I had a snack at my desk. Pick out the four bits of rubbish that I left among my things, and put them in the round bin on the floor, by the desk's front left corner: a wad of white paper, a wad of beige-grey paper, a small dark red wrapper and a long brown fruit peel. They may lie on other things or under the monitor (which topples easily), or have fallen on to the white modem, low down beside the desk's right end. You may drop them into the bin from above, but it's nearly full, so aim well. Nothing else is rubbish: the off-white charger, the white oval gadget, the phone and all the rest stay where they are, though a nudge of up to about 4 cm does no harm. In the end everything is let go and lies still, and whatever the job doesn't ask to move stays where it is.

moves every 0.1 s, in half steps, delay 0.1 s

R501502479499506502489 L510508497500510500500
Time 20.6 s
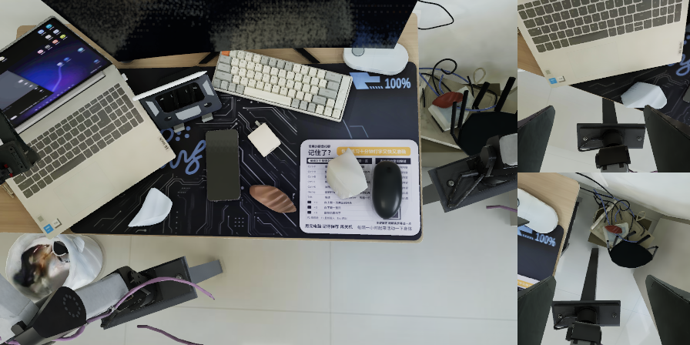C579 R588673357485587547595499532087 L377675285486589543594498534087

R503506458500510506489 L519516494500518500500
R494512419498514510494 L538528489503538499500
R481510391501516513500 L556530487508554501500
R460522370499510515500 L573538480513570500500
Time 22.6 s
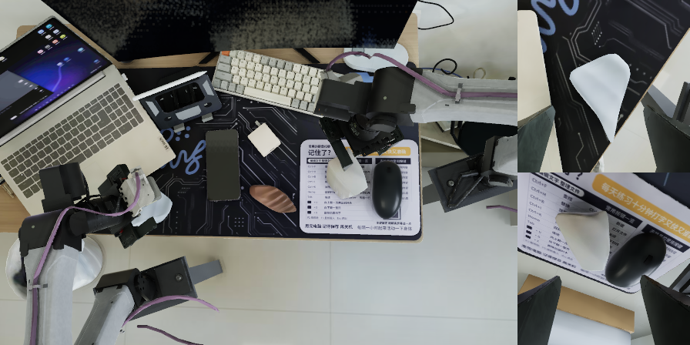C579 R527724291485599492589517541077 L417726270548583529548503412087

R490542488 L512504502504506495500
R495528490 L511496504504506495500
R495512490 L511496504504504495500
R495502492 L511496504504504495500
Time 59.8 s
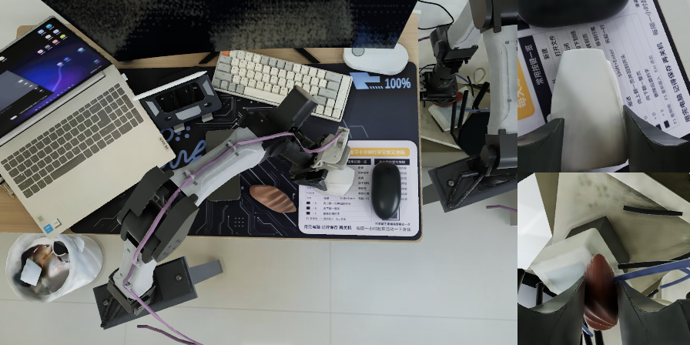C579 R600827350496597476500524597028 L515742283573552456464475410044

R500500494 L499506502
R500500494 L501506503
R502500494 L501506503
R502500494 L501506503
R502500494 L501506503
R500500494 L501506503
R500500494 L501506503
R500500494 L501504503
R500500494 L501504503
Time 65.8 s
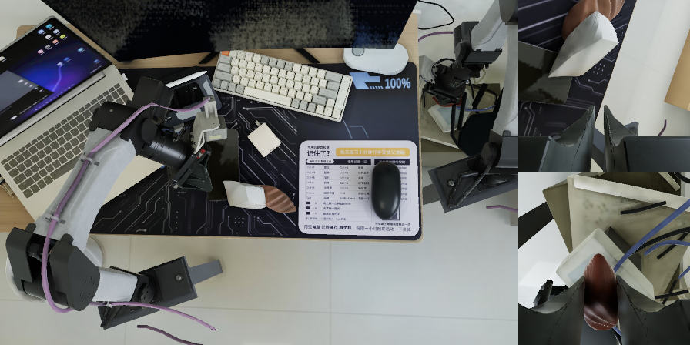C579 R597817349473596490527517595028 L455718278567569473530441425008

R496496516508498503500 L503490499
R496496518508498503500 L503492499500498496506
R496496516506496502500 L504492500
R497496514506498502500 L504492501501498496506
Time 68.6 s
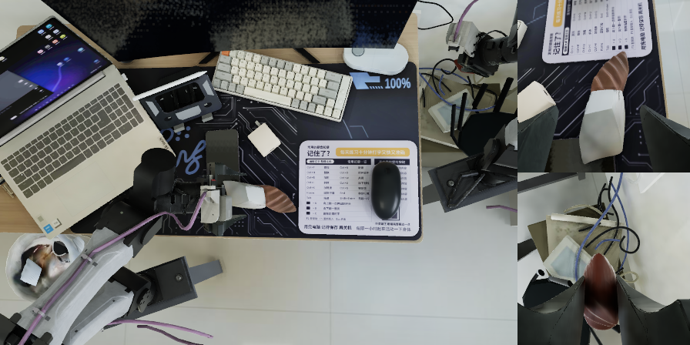C579 R599774357450584524530490595028 L472719273591541504497516401080

R474416437503492486500 L505496491
R470420438501492485500 L505496491
R467424439500496483500 L505496491
R467426439500498483500 L505496491
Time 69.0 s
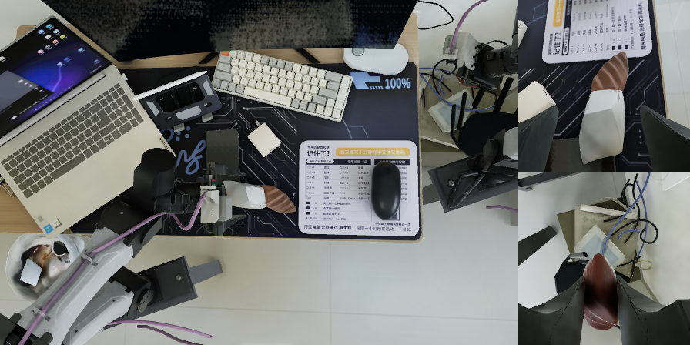C579 R594760343455588517525494597028 L472719273591541504497516401080

R463430433498498482500 L503496491
R460432430496500482500 L503496492
R453434431496500482500 L502496494
R447434436497500484500 L503498497
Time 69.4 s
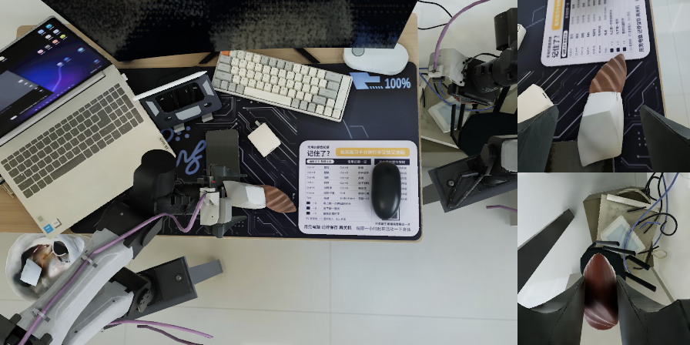C579 R587749329464593508519499598028 L473718272592540503496516401080

R440432448500502489500
R431422466504504495500
R417416476504506501500
R405414474502508505500
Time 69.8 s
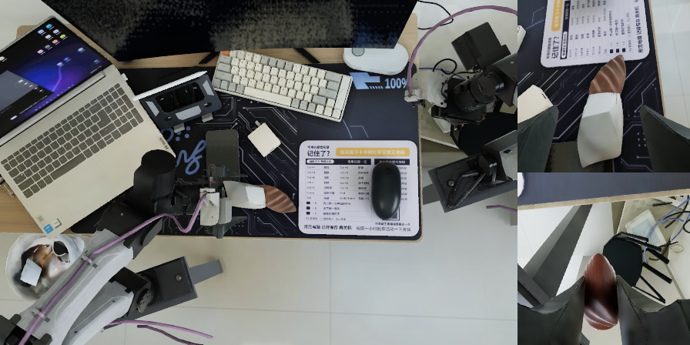C579 R578740316473596499512505599028 L473718272592540503496516401080

R394418470497510508500
R386422469493512506500
R380434467489514507500
R374440466489516507500
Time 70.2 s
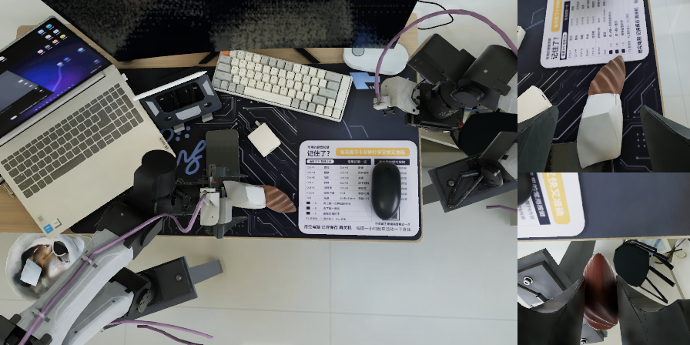C579 R562730309475597493509509599028 L473718272592540502496516401080

R371452463488520504500
R368462460486524503500
R367478455485530501500
R367490451485536499500
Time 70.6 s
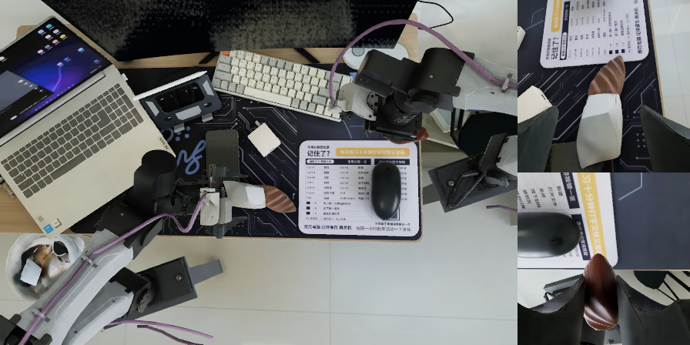C579 R544725302480597487517517597028 L473718272592539502496516401080

R376504450486540497500
R384514451489542496500
R401526457491540497500
R413534464494536498500
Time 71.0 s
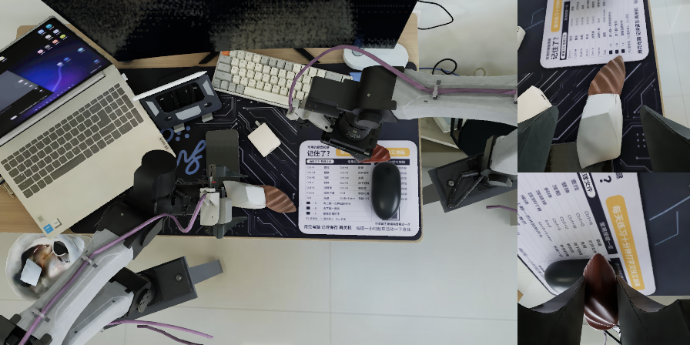C579 R527730294486598483535521591028 L473718272592539502496516401080

R435538474497528501500
R447538483499520504500
R460532492502512507500
R474530497502506507500
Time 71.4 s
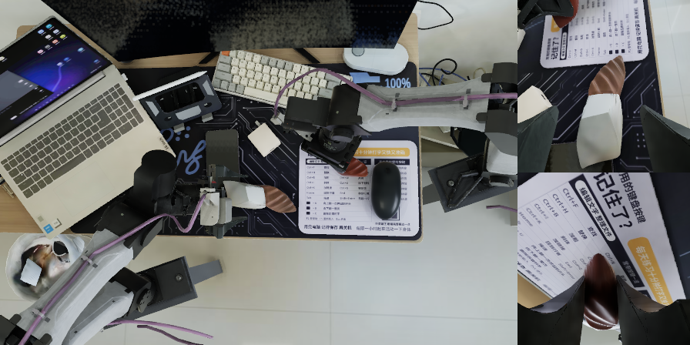C579 R519739290488598482549521585028 L473718272592539502496516401080

R484524498502502507500
R494524498
R495516496
R494506498500496504500
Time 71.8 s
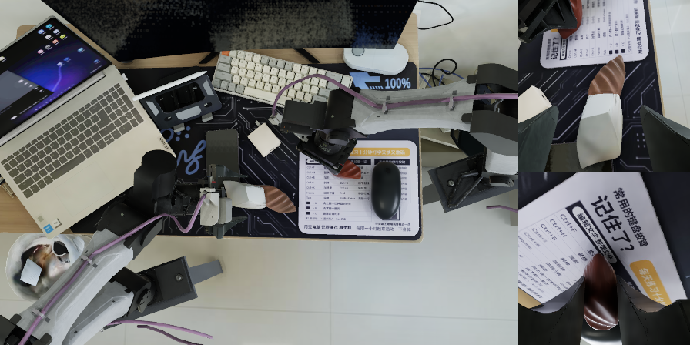C579 R517744290487598483552521583028 L473718272592539502496516401080

R492500497502496507500
R492498497502496507500
R492498497502496507532
R492496497502496507532
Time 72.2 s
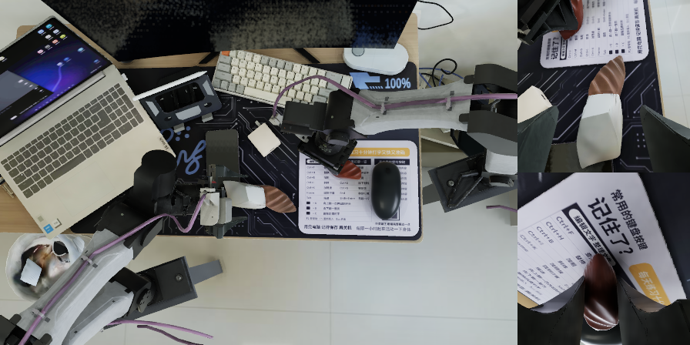C579 R517745290487598483552522583033 L473718272592539502496516401080

R494498500502496505521
R498504510508496503500
R498504510508496503500
R498502510508496503500
R498504510508496503500
R498504510508496503500
R498504510508496503500
R498504510508496503500
R498504510508496503500
R498502510508496503500
R498502510506496502500
R498502510506496502500
R498502510506496502500
R501480513506496502500 L502518501501502503500
R505458517506496502500 L504536501500504504500
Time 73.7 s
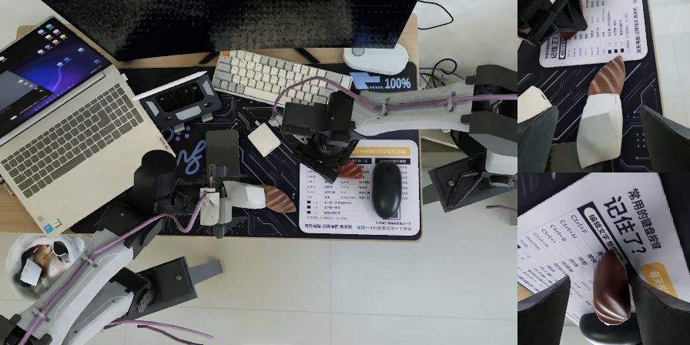C579 R516744289486597481552524582059 L473718272592539502496516401080

R506422524507494505500 L501552503
R491384524503494514500 L500556506
R484370515504488523500 L499558508
R487376501504480525500 L498558510
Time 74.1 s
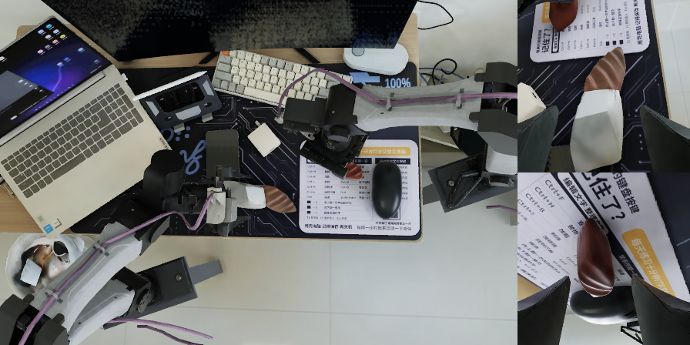C579 R522737291495598483553517583059 L474726273591541501494516401080

R507406475506462517527 L497558509
R520430456508450514527 L497554508
R536446432510434512515 L497546508
R545452423510426512500 L495540509
